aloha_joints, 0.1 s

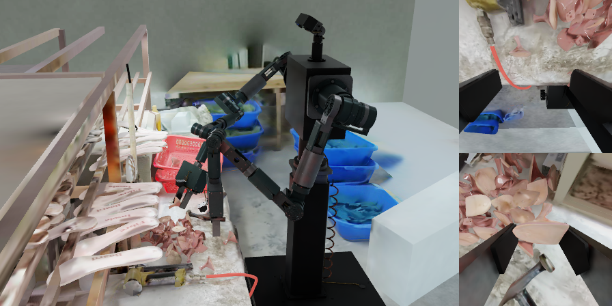R joints -38 107 27 -53 23 64 37, 536 127 81, 46 30 -84, 45 -89 -7, 48. L joints -108 -88 103 -115 -8 133 -17, 421 416 134, -1 1 -100, -1 -100 -1, 80. Camera 516 1775 882, -10 -93 -34, -99 10 0
[-1.886, -1.535, 1.805, -2.012, -0.136, 2.317, -0.292, 1.00, -0.655, 1.865, 0.466, -0.927, 0.405, 1.118, 0.648, 0.60]

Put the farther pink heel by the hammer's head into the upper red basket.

[-1.886, -1.535, 1.805, -2.012, -0.136, 2.317, -0.292, 1.00, -0.656, 1.832, 0.469, -0.973, 0.426, 1.136, 0.646, 0.54]
